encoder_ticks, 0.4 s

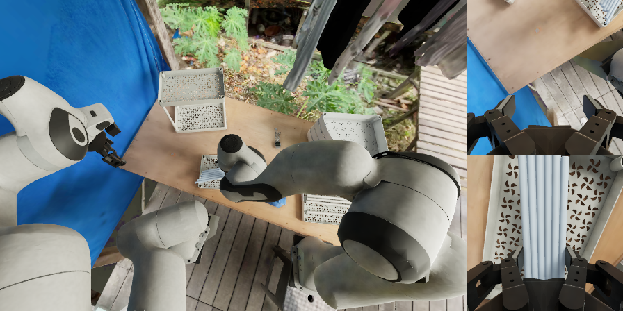R joints 28 19 28 -135 -11 155 86, 271 165 68, -3 7 -100, -91 -41 0, 50. L joints 31 -49 17 -153 13 105 32, 189 521 331, 0 0 -100, -62 -79 0, 85. Camera 60 87 922, 33 7 -94, 21 -98 0
2368,2266,2363,507,1919,3807,3023,50,2406,1488,2240,304,2196,3243,2416,85

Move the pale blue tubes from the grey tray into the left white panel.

2395,2318,2330,519,1883,3844,3048,11,2406,1488,2240,304,2196,3243,2416,85
